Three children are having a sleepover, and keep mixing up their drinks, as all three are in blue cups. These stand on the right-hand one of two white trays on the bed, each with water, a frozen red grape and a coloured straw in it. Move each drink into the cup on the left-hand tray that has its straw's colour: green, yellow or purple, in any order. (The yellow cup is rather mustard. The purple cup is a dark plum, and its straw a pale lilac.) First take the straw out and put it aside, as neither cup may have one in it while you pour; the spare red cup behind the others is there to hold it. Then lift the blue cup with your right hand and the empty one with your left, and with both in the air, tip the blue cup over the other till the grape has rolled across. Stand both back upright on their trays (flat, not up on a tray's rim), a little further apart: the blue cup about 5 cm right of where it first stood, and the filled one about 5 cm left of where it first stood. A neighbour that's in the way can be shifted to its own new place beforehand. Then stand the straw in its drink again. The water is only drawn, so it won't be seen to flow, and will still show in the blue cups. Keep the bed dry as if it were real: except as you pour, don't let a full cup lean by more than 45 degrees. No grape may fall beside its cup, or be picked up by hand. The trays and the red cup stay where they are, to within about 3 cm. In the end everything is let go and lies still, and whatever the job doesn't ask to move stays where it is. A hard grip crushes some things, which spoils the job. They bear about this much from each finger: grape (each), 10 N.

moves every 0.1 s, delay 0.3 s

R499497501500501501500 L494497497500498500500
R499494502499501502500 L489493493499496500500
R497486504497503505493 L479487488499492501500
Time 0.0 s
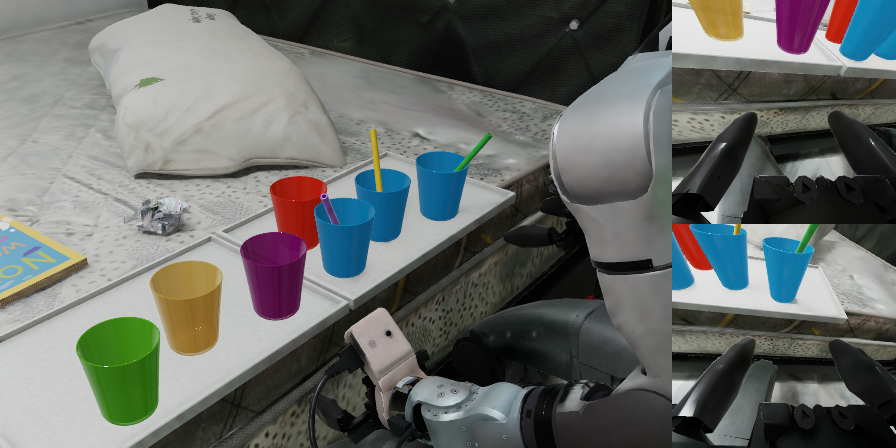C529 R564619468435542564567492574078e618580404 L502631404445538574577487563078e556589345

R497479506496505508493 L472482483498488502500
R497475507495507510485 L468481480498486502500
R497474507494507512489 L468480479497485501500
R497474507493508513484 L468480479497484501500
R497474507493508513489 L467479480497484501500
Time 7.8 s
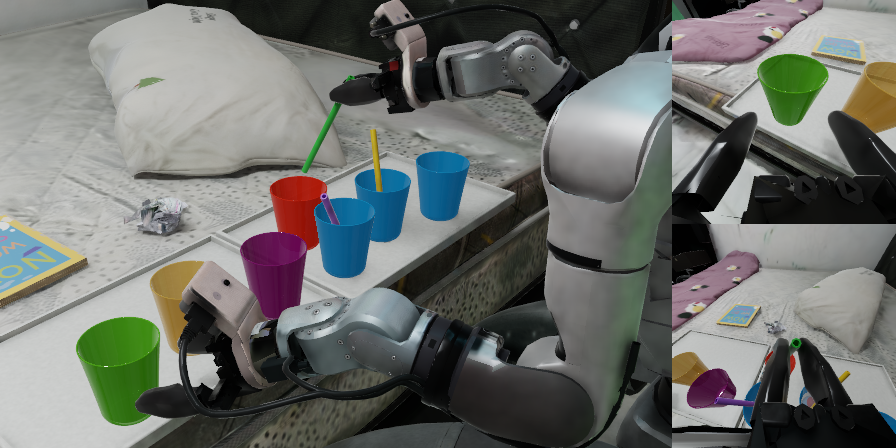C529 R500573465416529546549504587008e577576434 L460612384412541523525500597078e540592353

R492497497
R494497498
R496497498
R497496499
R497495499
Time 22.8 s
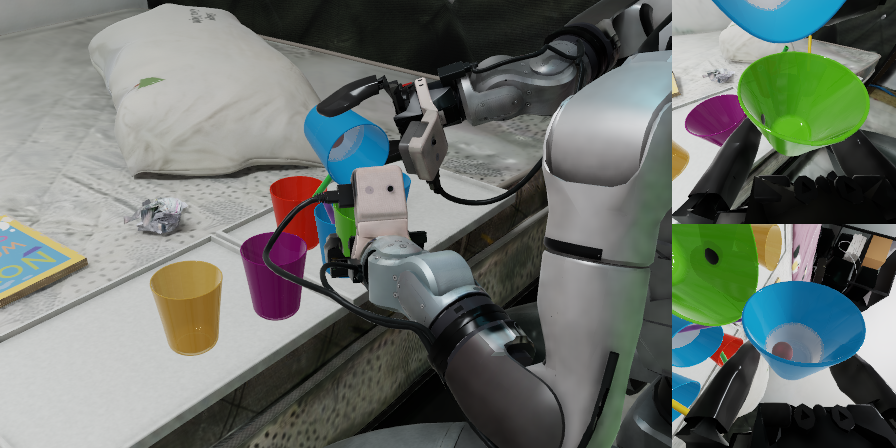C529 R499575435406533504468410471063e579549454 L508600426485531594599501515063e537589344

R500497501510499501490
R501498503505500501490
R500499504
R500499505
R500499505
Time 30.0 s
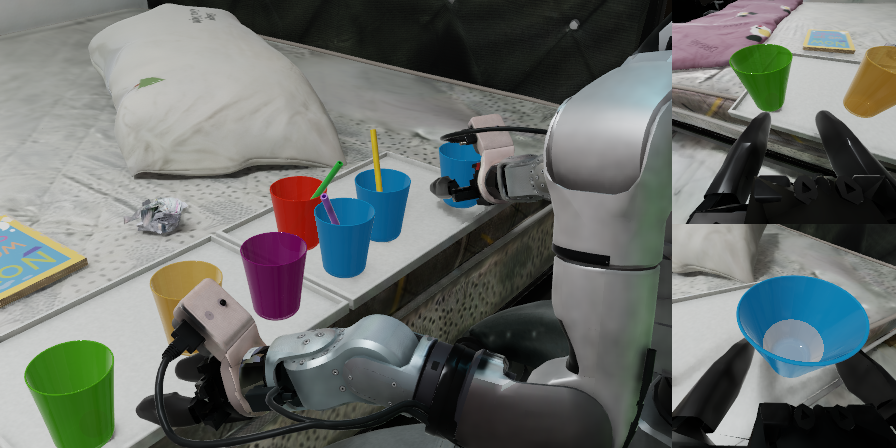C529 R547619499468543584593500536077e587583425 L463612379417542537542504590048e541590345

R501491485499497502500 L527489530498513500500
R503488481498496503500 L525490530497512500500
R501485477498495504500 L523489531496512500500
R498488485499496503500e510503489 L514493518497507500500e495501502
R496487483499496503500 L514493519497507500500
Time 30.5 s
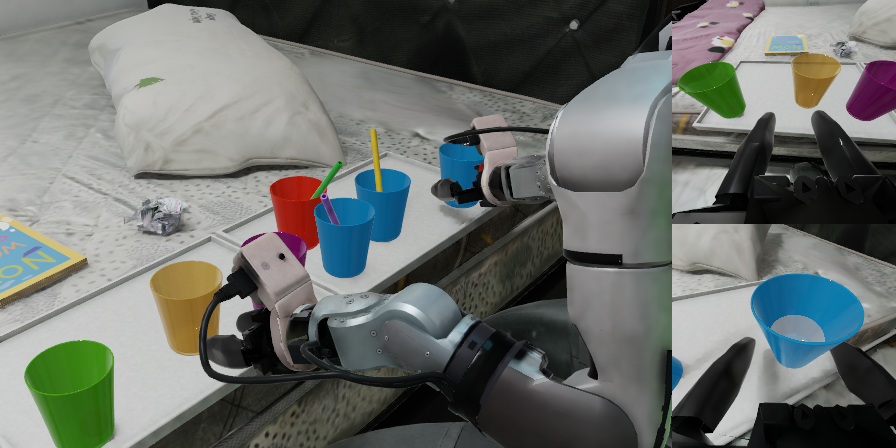C529 R548618495465543583592501538078e590584422 L475606392427542554561505579041e543589342

R497493489498497502489e508501495 L509497511498504500500e497501503
R498491484497496503489 L512492518497506501500
R496493488498496503494e509500498 L508496510498504500500e496501504
R497491483497495504500 L512492517497506501500
R492488481495493504489 L515491522496507501500
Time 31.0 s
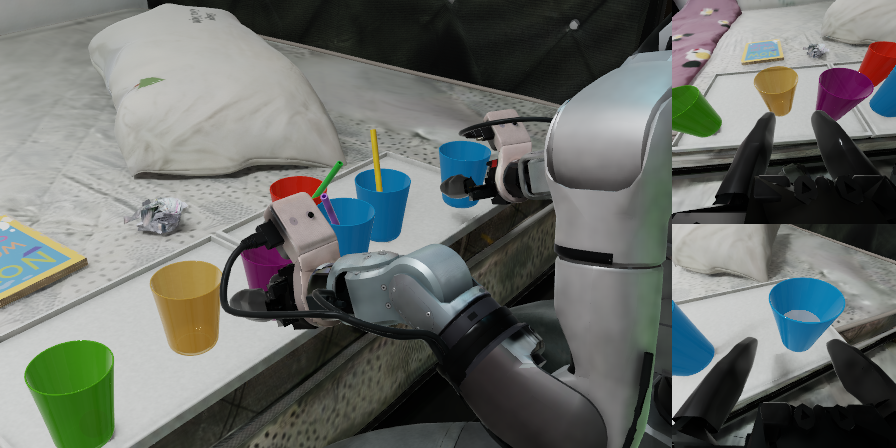C529 R548614489460544580590505543070e595585416 L481602402434543561571509570041e540590344

R489484477494492505489 L518486529496510502500
R484481481493492505483 L519487529495510502500
R482481484493492504488 L520488528494510503500
R480482488492492504489 L520489529493511503500
R481482493492492503494 L521491529493511504500
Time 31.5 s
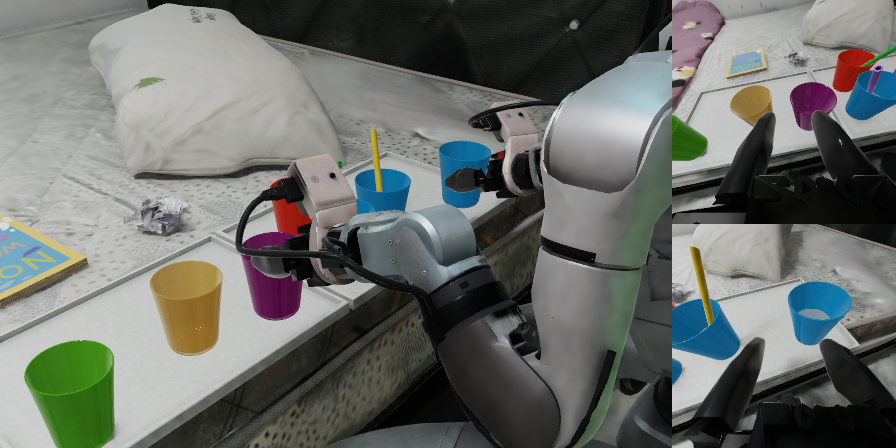C529 R546609482451546574586512549054e598585415 L486596413440543567578513561041e535590350

R481483496492493503500 L520493530493511504500
R481484498492493502500 L520495531493511505500
R481485499492493502500 L519498532493512505500
R480486500492493502500 L518502533492512506500
R480489501491493501500 L516505535493512506500
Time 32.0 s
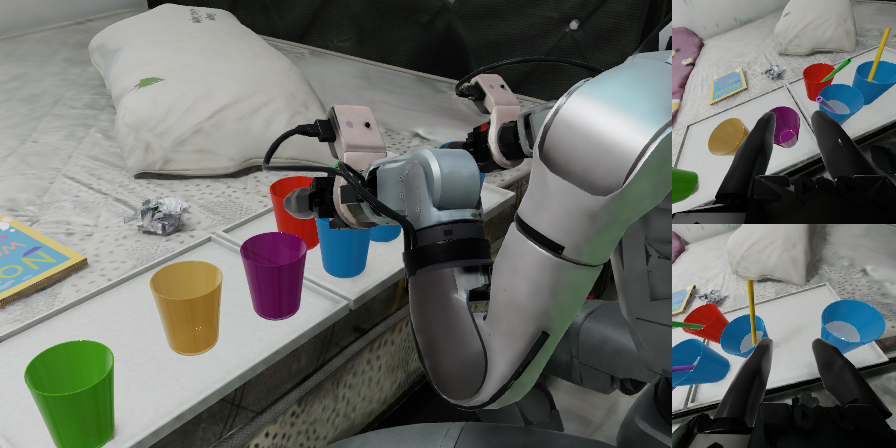C529 R536600478440550563579522558040e593585420 L494588428449543574586524545041e526588361

R480492502491493501500 L515508534493511506500
R487496501494495500500 L510507523496507504500
R489501501495496500500 L507508520497506504500
R488501502495497501500 L505507520498505503500
R486499503496497501500 L503505521498505504500
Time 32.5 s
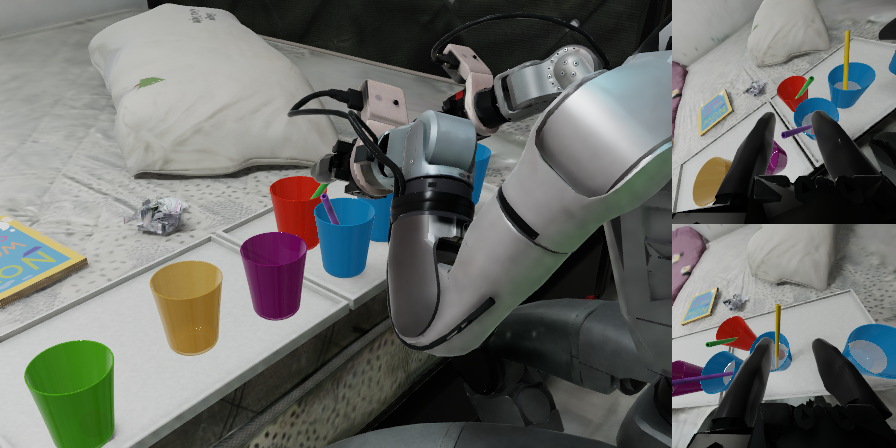C529 R527593480433554551572529563040e584581429 L501588442458546578589537526041e521584371

R488499502496497501500 L502505517498504503500e493492509
R493499501498498501500 L501502511499503502500e494494505
R494500501 L503503510
R494500501499499501500 L500503508500501500500
R494500501 L499502510501501500500
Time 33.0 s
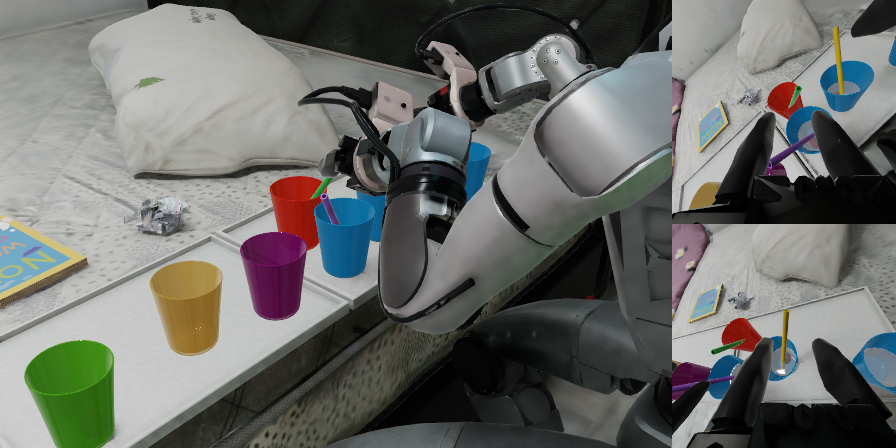C529 R522593481432557546570532564040e581578432 L503591450461547579588544517041e519582375

R494500502499498501500 L499500510501502501500
R494500502 L498500510
R494500502 L498500510501502501500
R495499500 L497499507
R497498500 L499497505
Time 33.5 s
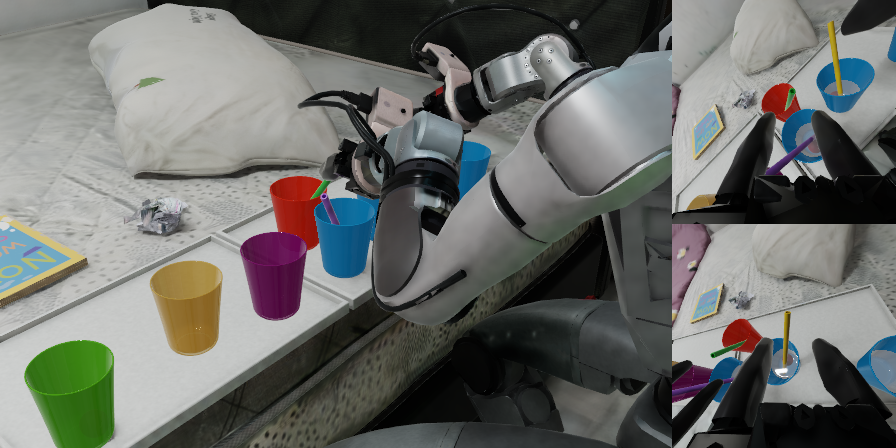C529 R521594481431557544569534564040e580577433 L503594453463548580588545514041e518580376

R498498500 L498496503
R497497500 L498496502
R498498500 L498495502
R498498500 L499495502
L498496501
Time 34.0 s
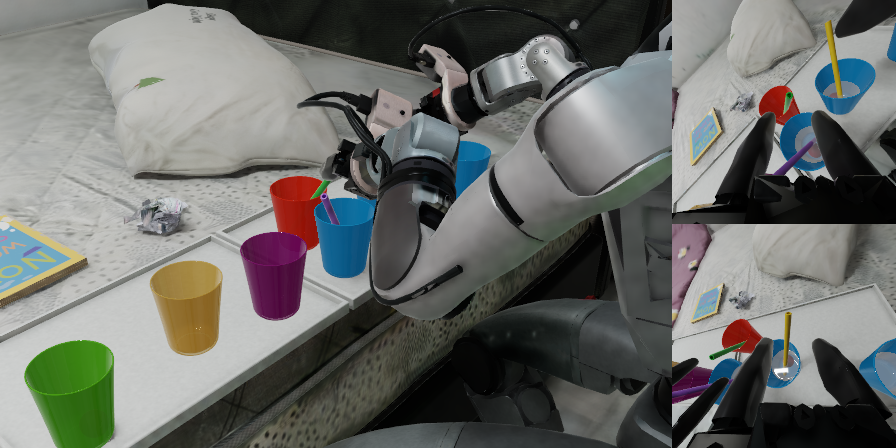C529 R520595482430557543568535564040e580577434 L503595454464548580588546512041e517580377

L498497501
hold
hold
hold
hold
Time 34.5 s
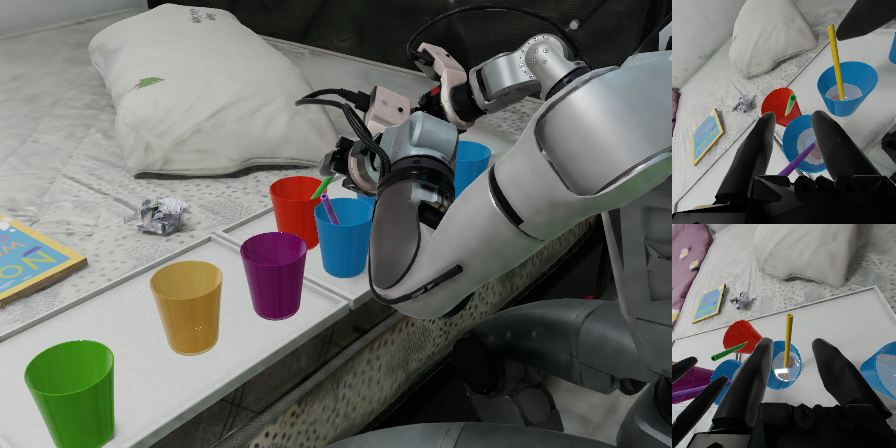C529 R520594482430557543568535564040e580577434 L502594455464547581588546513041e517579377

R497502502 L498504505499500501500
R495504503 L496506511
R489509506 L494510518499501502493
R485512508 L493514522499501501493
R485513509500500500492 L493513517499501501493
R487513508500500500492 L494510511
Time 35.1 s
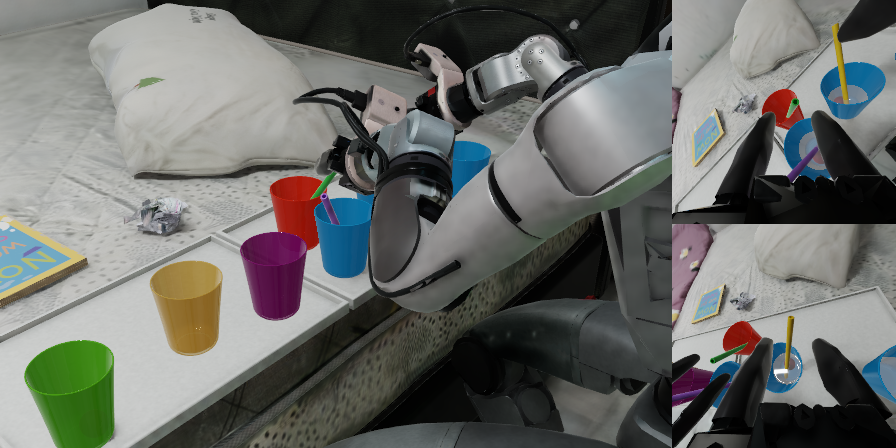C529 R518595482430557543568535565040e579576435 L501594457463547580588546513040e517579379

R491509506500500500494 L498505506500501500468
R494506505 L499501503501501500469
R498503503500500500468 L501499502501501500483
R499501501500500500469 L502499501501501500493
R500499500501500500484 L501500500500500500493
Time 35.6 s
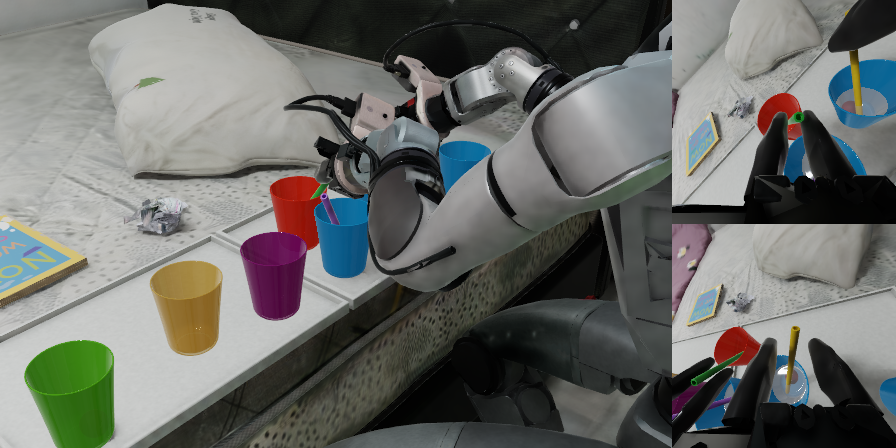C529 R512600485430557543568535565032e576574437 L498599463463548580587547512013e518577383

R500499500501500500493 L501500500500500501493
R500499500501500500493
R500499500500500500493
L501493500501498499493
L501486499502496498493
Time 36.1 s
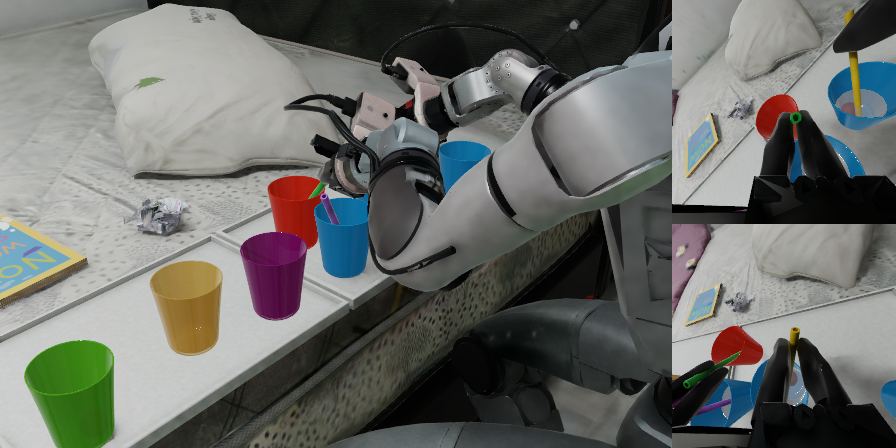C529 R512600486430557543568535565008e576573437 L498598463463547580587547512008e518577383

R499497500 L500473499504492495493
R500496499501499501493 L501463499506490494493
R500490498503499502493 L501459498506489494493
R500484498504499502493 L500460496505490494493
R499480497504498502493 L496465488503493494493
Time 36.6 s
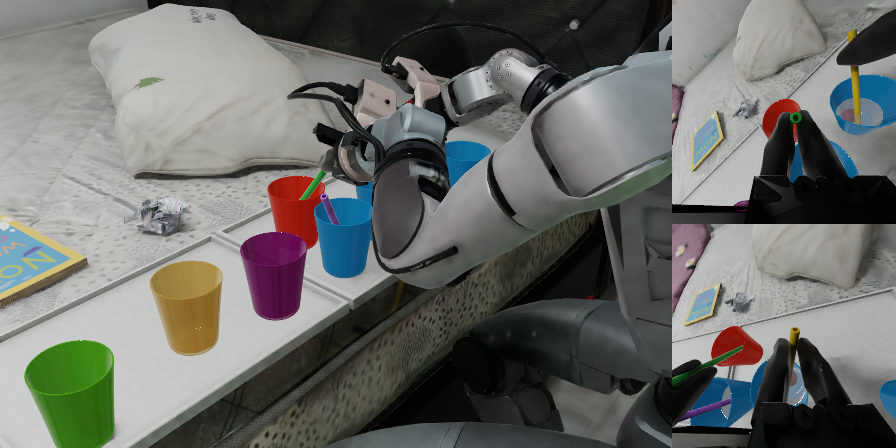C529 R512600486430557543568534565008e576573437 L499592463459545579587545519008e519576385

R500479495504498502493 L492469480502495494493
R500478495505498503493 L489476472503496494493
R501477496505498503493 L486481468503496494493
R500478495504497503493 L485487466503497494493
R501478495504497503493 L485492465502497494493
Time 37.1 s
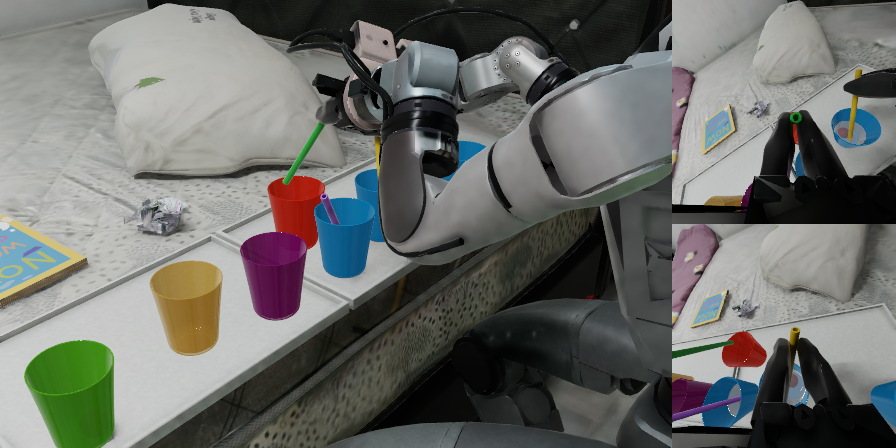C529 R512592485428552546566532568008e577574437 L497576459453543577587536533008e519574388

R501478495505498502493 L485495465503497494493
R501478496505498502493 L486496466503497493493
R501479495505498502493 L486497466503497493493
R499478494504498503493 L489498467504498492493
R497479493505498504493 L487499466504497493493
